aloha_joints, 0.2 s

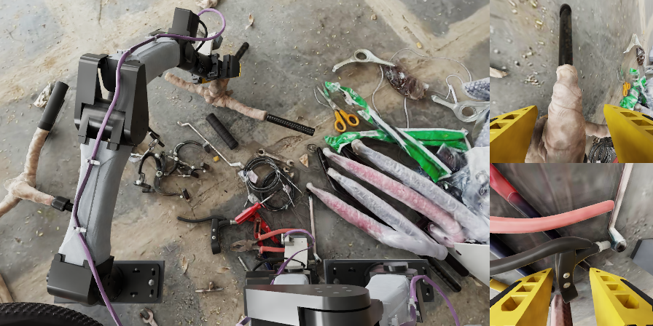R joints 92 129 24 5 -1 92, -9 -133 30, -1 -18 -98, 0 -98 18, 45. L joints -12 165 125 -29 32 -12, 547 58 72, 19 -58 -79, -17 -81 56, 86. Camera 84 -1 799, 26 0 -97, 0 -100 0
[-0.218, 2.874, 2.189, -0.510, 0.551, -0.210, 0.92, 1.613, 2.247, 0.411, 0.085, -0.015, 1.611, 0.48]

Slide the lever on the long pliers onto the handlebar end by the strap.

[-0.218, 2.901, 2.229, -0.539, 0.532, -0.205, 0.92, 1.603, 2.264, 0.418, 0.128, -0.010, 1.593, 0.48]
